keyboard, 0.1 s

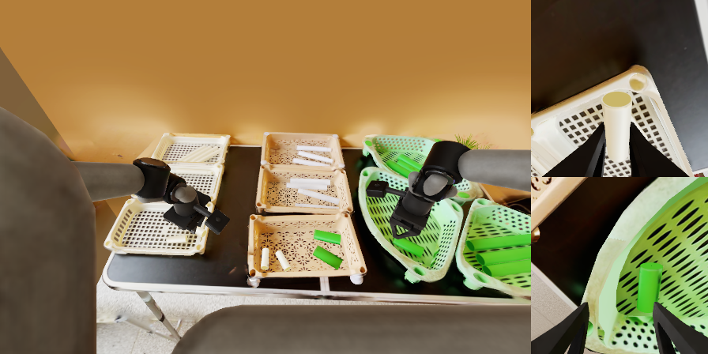R 342 564 370, -1 100 -1, 58 1 81, 51. L -185 585 384, -1 100 0, -48 0 -87, 18. Base. Camera 677, 0 72 70, 100 0 0

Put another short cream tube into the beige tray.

R> d16 f1 L> d15 r1 s3 x5
